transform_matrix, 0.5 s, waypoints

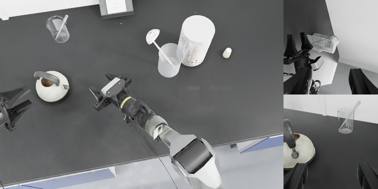R 530 12 110, 79 57 -23, 58 -81 -2, 57. L 430 205 305, 58 -76 -29, 27 -16 95, 42. Camera 98 -55 990, 38 -7 -92, -19 -98 0
right matrix: 0.203 0.581 0.788 0.530 0.117 -0.814 0.569 0.012 0.972 -0.023 -0.233 0.110; gripper: 0.057
left matrix: 0.771 0.266 0.578 0.430 0.626 -0.158 -0.763 0.205 -0.112 0.951 -0.289 0.305; gripper: 0.042

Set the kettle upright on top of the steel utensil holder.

right matrix: 0.099 0.631 0.770 0.526 0.075 -0.776 0.626 0.083 0.992 -0.004 -0.124 0.109; gripper: 0.056
left matrix: 0.739 0.317 0.594 0.416 0.660 -0.168 -0.732 0.227 -0.132 0.934 -0.333 0.289
